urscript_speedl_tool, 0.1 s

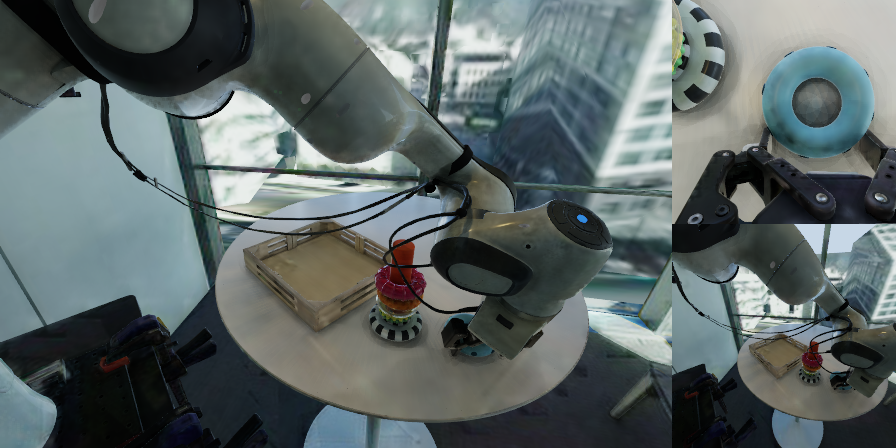R 257 480 411, 0 94 33, 100 0 0, 84. Camera 489, 0 47 88, 100 0 0

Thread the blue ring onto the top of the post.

speedl(in_tool([0.083, -0.021, -0.212, 0.08, -0.01, -0.26]), a=5)
rq_move(78)
